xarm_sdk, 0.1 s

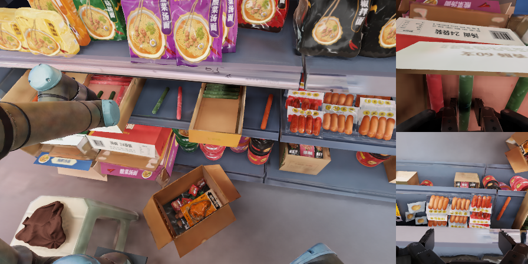R 379 -360 426, 49 1 -87, -3 100 0, 88. L 554 536 67, 38 2 -92, -6 100 0, 27. Camera 80 2 745, 51 17 -84, 18 -98 -9
right.set_servo_cartesian([379.0, -359.9, 426.0, 180.0, 29.4, -178.5])
right.set_gripper_position(850)
left.set_servo_cartesian([554.2, 536.1, 66.7, -180.0, 22.4, -176.3])
left.set_gripper_position(262)

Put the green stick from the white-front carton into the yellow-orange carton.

left.set_servo_cartesian([554.5, 535.9, 65.3, -179.9, 21.9, -176.3])
left.set_gripper_position(152)
